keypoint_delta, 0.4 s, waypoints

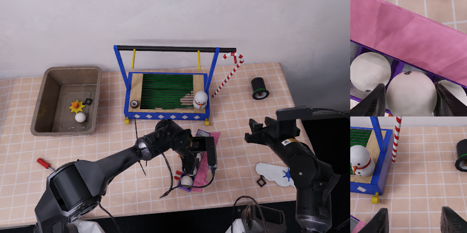R 256 593 267, -13 63 76, 99 2 15, 39. L 81 754 210, 34 94 0, 1 -1 -100, 39. Camera 856, 2 90 43, 100 -2 0

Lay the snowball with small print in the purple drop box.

R500500500496500499505500501 L501498500502500487502500513
